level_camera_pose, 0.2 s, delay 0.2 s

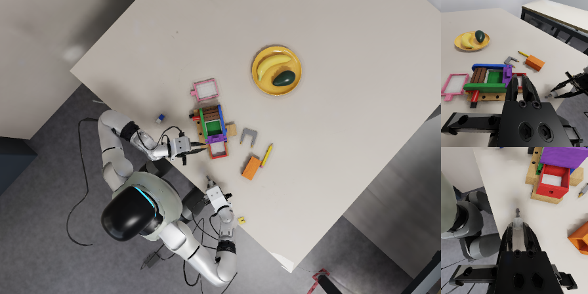R -35 1283 -97, -36 63 69, 89 2 46, 18. L -62 1173 47, 92 39 11, 13 -2 -99, 9. Camera 1327, 0 100 4, 100 0 0
R491821226464563569589502546018 L485793262592539511513498401009

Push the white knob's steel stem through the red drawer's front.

R501819227476553581596500529000 L490808256585551514517500401008
